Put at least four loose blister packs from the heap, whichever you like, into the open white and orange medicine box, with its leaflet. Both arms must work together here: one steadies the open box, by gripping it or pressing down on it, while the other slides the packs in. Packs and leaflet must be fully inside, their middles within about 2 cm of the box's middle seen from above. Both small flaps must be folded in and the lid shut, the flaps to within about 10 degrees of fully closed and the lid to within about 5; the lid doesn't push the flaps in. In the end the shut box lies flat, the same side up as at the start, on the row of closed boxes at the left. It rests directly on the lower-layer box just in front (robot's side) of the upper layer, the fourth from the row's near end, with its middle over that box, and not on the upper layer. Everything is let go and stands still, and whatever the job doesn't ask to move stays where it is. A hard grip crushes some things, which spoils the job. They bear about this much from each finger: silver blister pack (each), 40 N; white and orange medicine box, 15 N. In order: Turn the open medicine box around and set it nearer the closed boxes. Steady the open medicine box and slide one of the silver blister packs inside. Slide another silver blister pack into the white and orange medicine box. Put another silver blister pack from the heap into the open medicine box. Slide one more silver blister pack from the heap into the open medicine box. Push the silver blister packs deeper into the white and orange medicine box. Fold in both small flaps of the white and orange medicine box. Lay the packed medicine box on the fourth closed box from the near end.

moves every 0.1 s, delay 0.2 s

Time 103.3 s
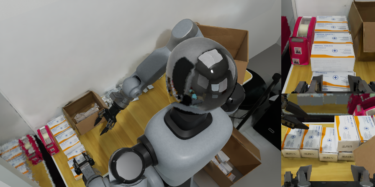C553 R441768389439566456443502582061e552667460 L421774360449554567579499561040e504705234

L502495496
L501496497
L501498499
hold
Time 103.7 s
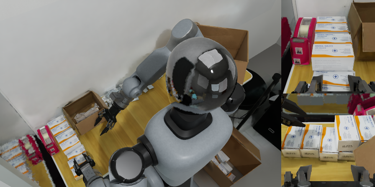C553 R441768388439566456443502582061e552667460 L422772358449554567579500561040e504702233

hold
hold
hold
hold
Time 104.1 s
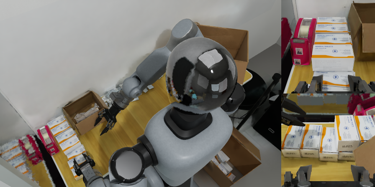C553 R441768389439566456443502582061e552667460 L422772358449554567579500561040e505702233

hold
hold
hold
hold
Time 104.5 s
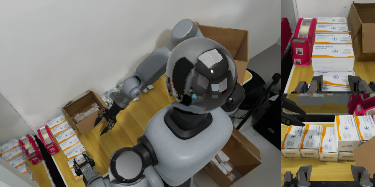C553 R441768389439566456443502582061e552667460 L422772358449554567579500561040e505702233

hold
hold
hold
hold
